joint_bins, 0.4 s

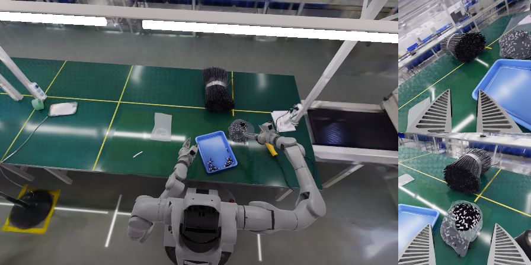R joints -58 -68 -10 -101 54 -41 26, 643 -308 192, 67 43 -60, 55 -84 1, 116. L joints 87 19 28 -144 27 60 -6, 531 89 167, 90 -15 -42, -35 -81 -47, 51. Camera -175 7 1374, 55 3 -84, 8 -100 1

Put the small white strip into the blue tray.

61 127 185 115 126 141 132 219 178 96 92 138 111 74 169 130
